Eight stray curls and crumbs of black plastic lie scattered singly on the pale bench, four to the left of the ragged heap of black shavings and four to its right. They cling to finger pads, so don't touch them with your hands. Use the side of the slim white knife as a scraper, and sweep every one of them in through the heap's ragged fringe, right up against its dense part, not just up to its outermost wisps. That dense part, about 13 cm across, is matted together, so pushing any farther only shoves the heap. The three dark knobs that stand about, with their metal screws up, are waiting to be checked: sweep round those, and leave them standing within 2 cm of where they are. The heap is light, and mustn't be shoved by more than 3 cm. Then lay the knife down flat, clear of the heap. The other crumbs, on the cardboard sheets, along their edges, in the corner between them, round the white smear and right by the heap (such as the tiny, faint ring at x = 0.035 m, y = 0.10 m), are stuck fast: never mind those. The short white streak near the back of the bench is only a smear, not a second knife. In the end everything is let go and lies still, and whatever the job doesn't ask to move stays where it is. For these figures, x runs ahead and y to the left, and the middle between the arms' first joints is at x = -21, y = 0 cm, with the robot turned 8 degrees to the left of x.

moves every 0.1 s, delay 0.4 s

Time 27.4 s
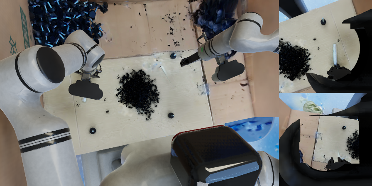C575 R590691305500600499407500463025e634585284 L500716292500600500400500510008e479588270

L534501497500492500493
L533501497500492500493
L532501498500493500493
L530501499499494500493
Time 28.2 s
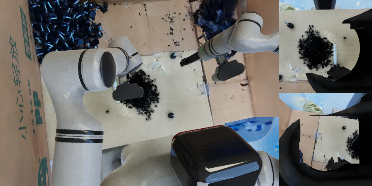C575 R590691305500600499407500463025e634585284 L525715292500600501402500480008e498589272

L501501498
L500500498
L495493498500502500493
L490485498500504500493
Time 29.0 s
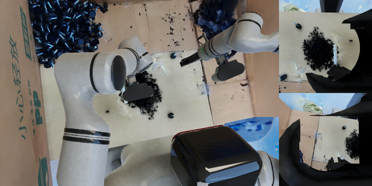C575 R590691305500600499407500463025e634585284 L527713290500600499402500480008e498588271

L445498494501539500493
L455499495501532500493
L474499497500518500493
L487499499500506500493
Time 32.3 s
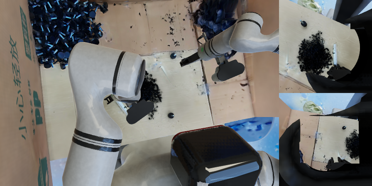C575 R590691305500600499407500463025e634585284 L524716273500600500424500434008e508581270

hold
hold
L500500498
L496493496500502500493
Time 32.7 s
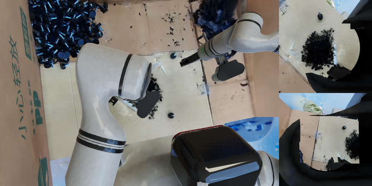C575 R590691305500600499407500463025e634585284 L526716273500600500442500418008e510581270

L492486496500505500493
L478487502500518500493
L465491507501530500493
L462499506501528500493
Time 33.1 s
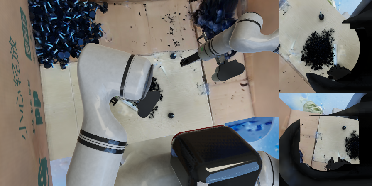C575 R590691305500600499407500463025e634585284 L525715272500600500442500419008e509580270

L472504505500525499493
L485508502500513499493
L493510502500502500493e501509501
L502509500
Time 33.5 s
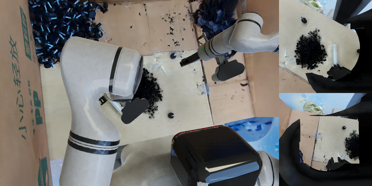C575 R590691305500600499407500463025e634585284 L513712272499600500417500444008e504577271

L501506499
L500503499
hold
hold
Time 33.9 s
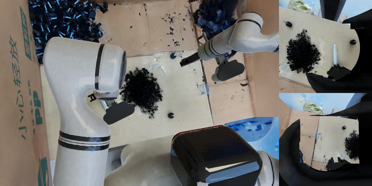C575 R590691305500600499407500463025e634585284 L509715273500600500411500455008e500579271

hold
hold
L500499500500500500514
L500498500500500500505
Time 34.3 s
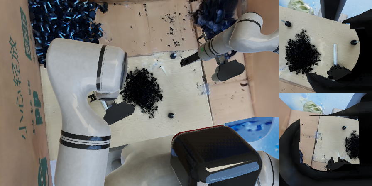C575 R590691305500600499407500463025e634585284 L509716273500600500411500455008e501580271

L500497500
L500497501
L499483501500500500513
L498469501500500500513e490471497
L487459515501499500509e464466496
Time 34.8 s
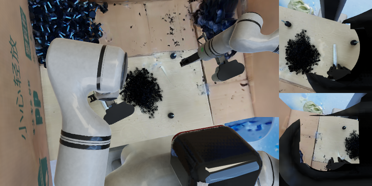C575 R590691305500600499407500463025e634585284 L509715272500600500411500455013e500578271

L476455525
L463459531501496501500
L460465531501496501500
L471479523501497500500
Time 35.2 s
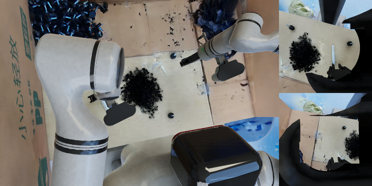C575 R590691305500600499407500463025e634585284 L509705273501600499409500458025e493571270

L483490512
L494496503
L498498501
hold
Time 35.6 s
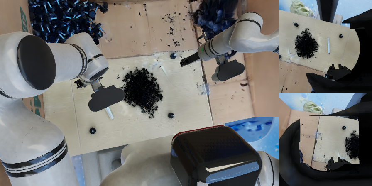C575 R590691305500600499407500463025e634585284 L495692284500600500410500456025e475564266

hold
hold
hold
hold
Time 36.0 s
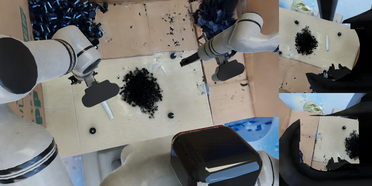C575 R590691305500600499407500463025e634585284 L494691285500600500411500455025e472563265

hold
hold
hold
hold
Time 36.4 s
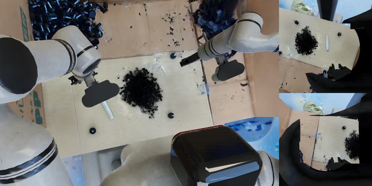C575 R590691305500600499407500463025e634585284 L494691285500600500411500455025e472563265

hold
hold
hold
hold
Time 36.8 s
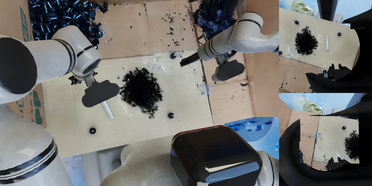C575 R590691305500600499407500463025e634585284 L494691285500600500411500455025e472563265

done
